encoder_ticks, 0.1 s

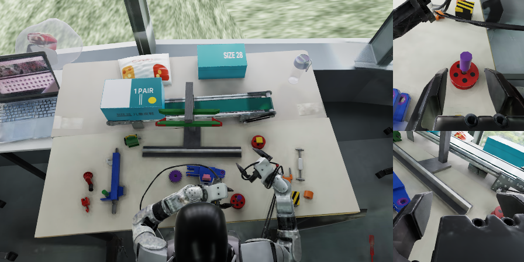R joints -12 -36 -12 -11 19 17 42, 332 -169 100, 77 57 -29, 63 -75 21, 78. L joints -43 25 -42 -30 -28 58 -28, 193 -105 75, 4 -86 -51, -100 -4 -1, 44. Camera -30 8 1063, 45 0 -90, -3 -100 -2
1916,1640,1912,1917,2262,2245,2528,78,1556,2334,1573,1710,1726,2708,1724,44

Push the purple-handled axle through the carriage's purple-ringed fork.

1916,1640,1912,1918,2262,2245,2528,78,1549,2297,1539,1767,1753,2669,1729,42
